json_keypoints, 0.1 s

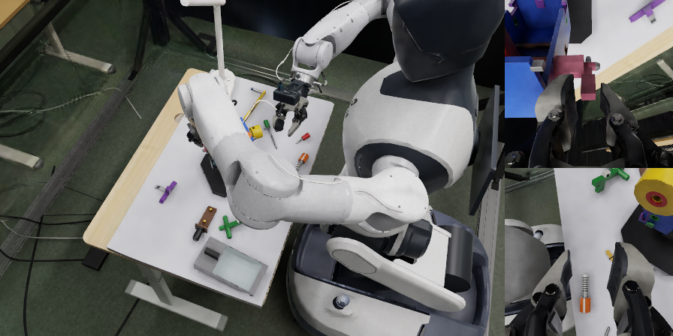R 302 -31 210, 5 82 -57, 97 -18 -17, 36. L 481 121 264, 13 -15 -98, 72 70 -1, 22. Camera 110 743 1244, 19 -51 -84, -94 -35 0
{"right": {"points": [295.8, -129.7, 277.7, 274.5, -26.1, 214.4, 329.0, -36.1, 204.7]}, "left": {"points": [464.8, 138.4, 381.4, 495.6, 135.4, 263.5, 465.4, 106.1, 263.9]}}

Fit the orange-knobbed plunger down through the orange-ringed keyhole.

{"right": {"points": [277.0, -128.5, 257.9, 253.8, -32.4, 184.3, 308.8, -42.0, 176.1]}, "left": {"points": [464.8, 138.5, 381.1, 495.2, 135.2, 263.3, 465.7, 106.7, 263.6]}}
